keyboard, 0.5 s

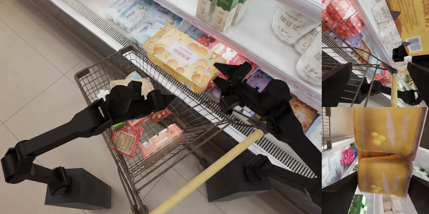R 173 602 416, -73 0 69, -4 -100 -5, 60. L 17 670 350, 84 32 43, 45 -87 -22, 82. Camera 1206, 0 90 44, 100 0 0

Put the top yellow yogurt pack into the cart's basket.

R> x39 L> a18 r57 w51 k7 q21 l27 x1
